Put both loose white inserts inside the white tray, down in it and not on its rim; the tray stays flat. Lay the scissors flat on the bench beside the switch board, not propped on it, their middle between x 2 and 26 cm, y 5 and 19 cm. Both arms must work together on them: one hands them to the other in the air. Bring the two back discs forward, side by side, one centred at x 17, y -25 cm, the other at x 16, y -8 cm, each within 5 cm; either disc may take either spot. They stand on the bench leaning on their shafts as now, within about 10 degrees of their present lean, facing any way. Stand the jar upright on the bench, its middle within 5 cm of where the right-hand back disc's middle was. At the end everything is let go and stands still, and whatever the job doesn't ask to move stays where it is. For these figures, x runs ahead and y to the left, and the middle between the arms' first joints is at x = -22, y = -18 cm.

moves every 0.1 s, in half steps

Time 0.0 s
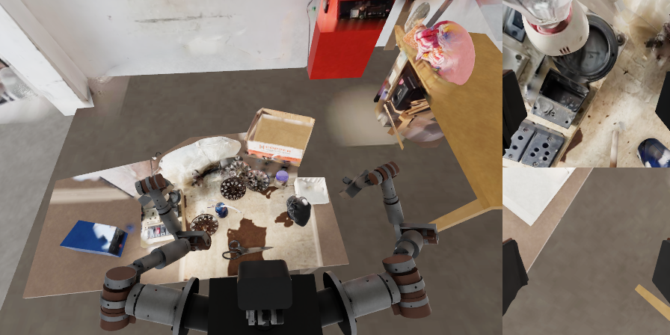C562 R617796377497596527574484565072e660776315 L392795368497596529574483565072e428782309

L518514499486500495500
R498504496 L542526502474502491500
R498506496 L564548509459504484480
R500504498 L579568513447506478480
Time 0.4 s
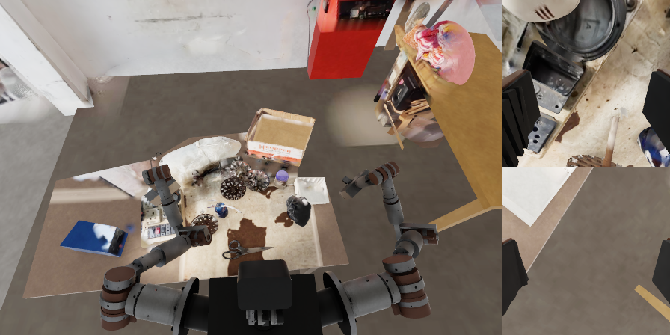C562 R617796377497596527574484565072e660776315 L400804368505600505573493568054e429778313

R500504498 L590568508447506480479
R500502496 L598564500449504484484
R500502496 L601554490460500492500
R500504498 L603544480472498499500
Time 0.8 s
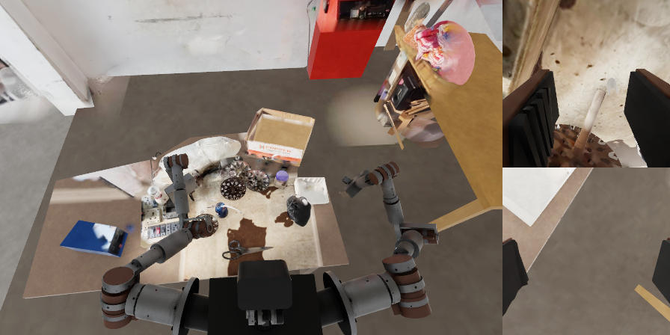C562 R617796377497596527574484565072e660776315 L417816368513596474573508568036e432772318

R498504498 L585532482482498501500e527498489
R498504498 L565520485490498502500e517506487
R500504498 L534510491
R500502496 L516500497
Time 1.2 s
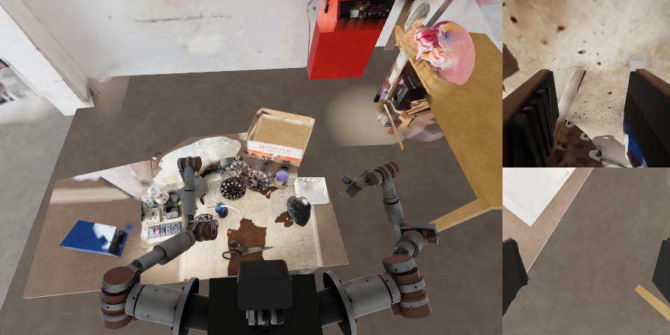C562 R617796377497596527574484565072e660776315 L430822364513593466571515569036e437772316

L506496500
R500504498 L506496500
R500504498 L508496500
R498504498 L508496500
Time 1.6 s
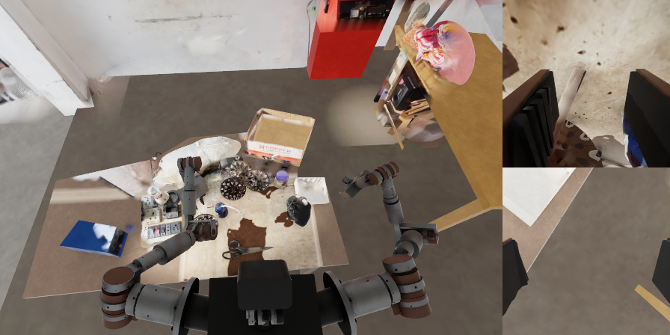C562 R617796377497596527574484565072e660776315 L430822364513593466571515569036e436771316

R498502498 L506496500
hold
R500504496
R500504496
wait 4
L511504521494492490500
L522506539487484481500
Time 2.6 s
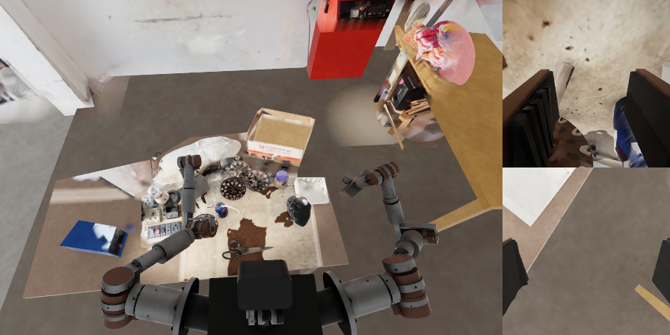C562 R617796377497596527574484565072e660776315 L432822366517592465570514570036e436770318

L546502546503468480500
L568500547521454481500
L561502525525462489500
L544500506524472499500e513566435
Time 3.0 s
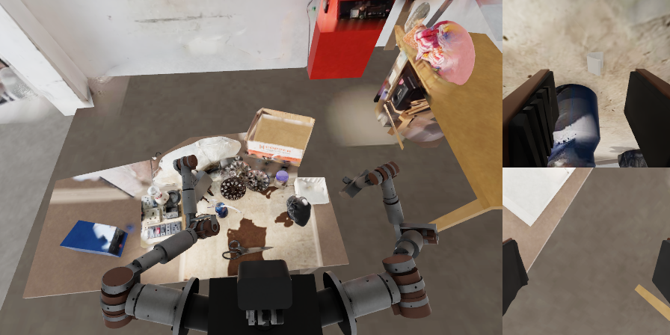C562 R617796377497596527574484565072e660776315 L444822375536592484547496588036e440769316

L522502497512486503500e486556457
L502508492
hold
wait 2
L508520496500502500500
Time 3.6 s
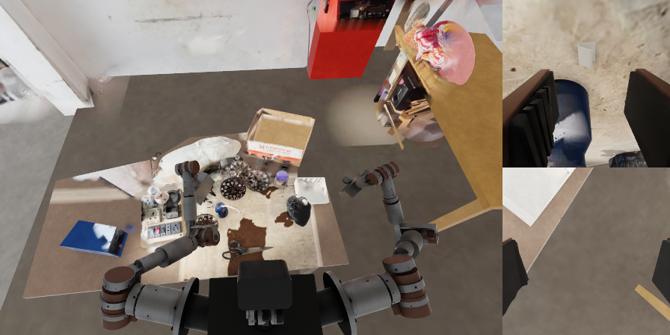C562 R617796377497596527574484565072e660776315 L446823375536593489544494590036e439775311

L514542493498502502500
L515546489
L516540491e471532483
L512532493e461534486
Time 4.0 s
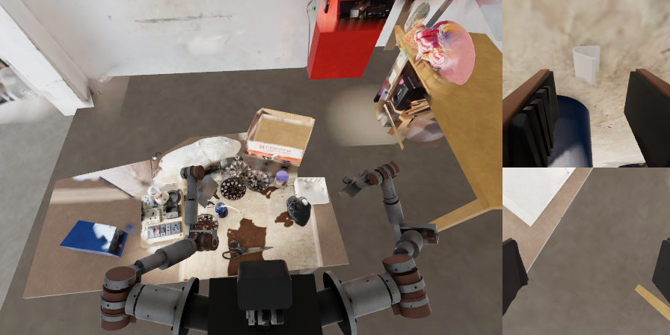C562 R617796377497596527574484565072e660776315 L449831374536593488544495589036e437779308

L504526492
L500512498
hold
Le490504502
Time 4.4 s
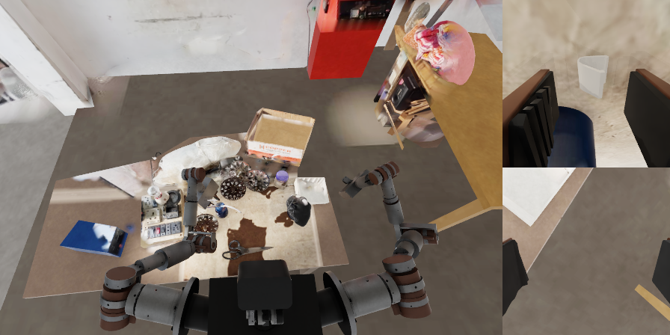C562 R617796377497596527574484565072e660776315 L449834373535593488544495590036e434781307

Le490504502
hold
hold
hold
L500502500500502500495
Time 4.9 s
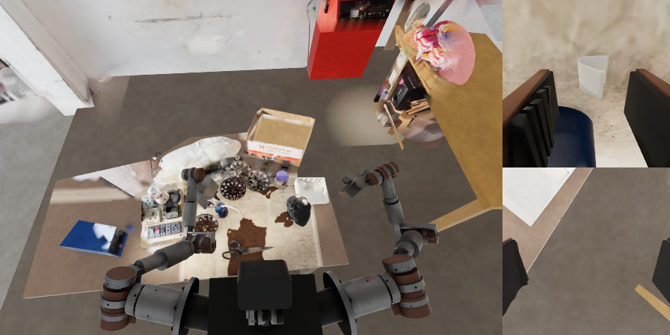C562 R617796377497596527574484565072e660776315 L449834373535593488544496590035e433782307

L500502500500502500495
L502498500500502498493
L500494498500502498493
L500498500502500500493
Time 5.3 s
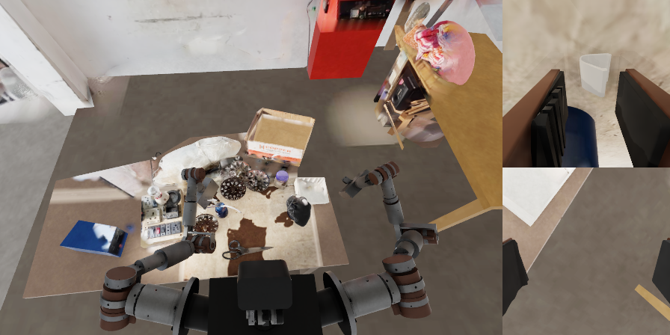C562 R617796377497596527574484565072e660776315 L449834373535593487545495589024e433782307

L500500500500500500493
L500500500500500500493
L500500500500500500493
L500500500500500500493
